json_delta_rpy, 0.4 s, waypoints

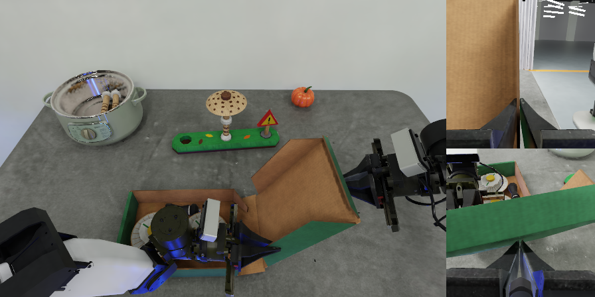R 314 -230 220, 20 83 -52, 97 -24 -2, 0. L 234 -127 138, -7 -100 4, -100 8 5, 2. Camera 73 -34 605, 65 0 -76, 0 -100 0

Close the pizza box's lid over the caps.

{"right": {"position": {"x": 0.7, "y": 1.4, "z": 4.0}, "rotation": {"roll": 0.6, "pitch": -0.8, "yaw": 0.0}}, "left": {"position": {"x": -1.0, "y": -1.0, "z": 1.8}, "rotation": {"roll": -0.5, "pitch": -0.6, "yaw": -0.3}, "grip": 0.00}}
